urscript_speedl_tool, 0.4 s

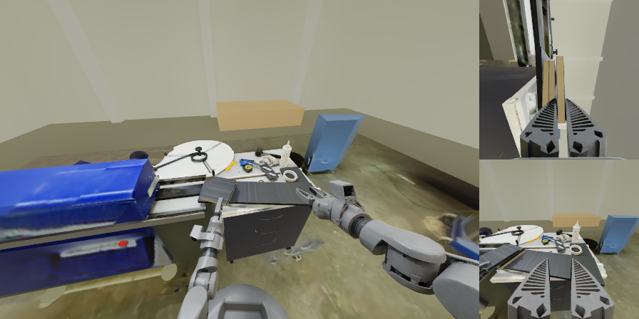R 282 439 410, -13 43 90, 99 0 14, 54. L -94 596 476, 7 0 100, 1 -100 0, 20. Base. Camera 682, 0 57 82, 100 -1 0

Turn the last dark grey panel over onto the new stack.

speedl(in_tool([0.000, 0.000, 0.000, 0.00, 0.00, 0.00]), a=5) # right
rq_move(138) # right
speedl(in_tool([0.001, -0.007, 0.003, -0.01, 0.00, -0.01]), a=5) # left
rq_move(155) # left
set_base([0.000, 0.000, 0.000])
